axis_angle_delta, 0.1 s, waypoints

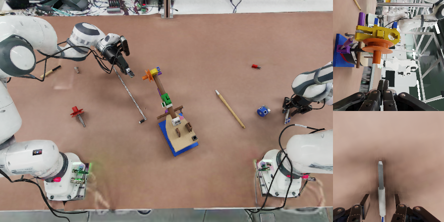R 268 -651 16, -23 10 -97, -38 -93 0, 42. L 399 185 225, -75 -66 -1, 2 -4 100, 1. Camera -85 18 1042, 34 0 -94, -1 -100 -1

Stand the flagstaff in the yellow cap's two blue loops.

right position: 0.0 0.1 0.2; rotation: 0.58 0.66 -0.47 0.4; gripper: 4.1
left position: 0.1 0.0 -0.1; rotation: -0.19 -0.30 -0.94 0.9; gripper: 0.0
